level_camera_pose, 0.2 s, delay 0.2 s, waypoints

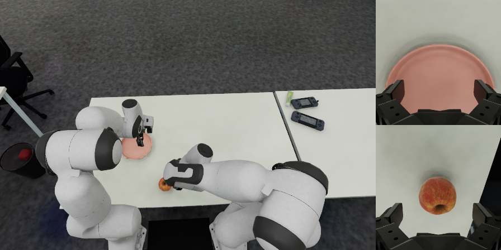R -66 1012 350, -41 91 -2, 5 0 -100, 85. L -268 1051 604, 0 100 0, 5 0 -100, 85. Camera 1138, 0 83 55, 100 0 0
R483753338459591498505500400085 L433763401500600500505500400085

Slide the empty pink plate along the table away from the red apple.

L449777401500600500505500400085
